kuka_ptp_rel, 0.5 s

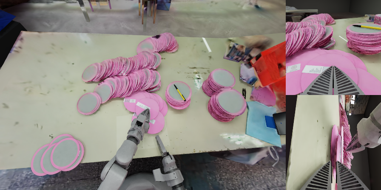R joints -39 -50 -69 -104 -30 -43 -27, 579 -154 30, 96 17 -22, 22 3 98, 11. L joints 15 3 43 -60 -27 26 3, 752 -117 66, 74 -45 -50, -52 -85 0, 0. Base. Camera 521 -37 777, 44 -8 -89, -14 -99 2

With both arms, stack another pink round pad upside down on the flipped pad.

R: PTP_REL {A1 0.40, A2 -0.07, A3 -0.24, A4 -0.27, A5 0.01, A6 0.22, A7 0.19}
R: GRIP(12.0)
L: PTP_REL {A1 0.01, A2 -0.02, A3 0.02, A4 -0.09, A5 0.31, A6 -0.20, A7 -0.16}
L: GRIP(0.3)
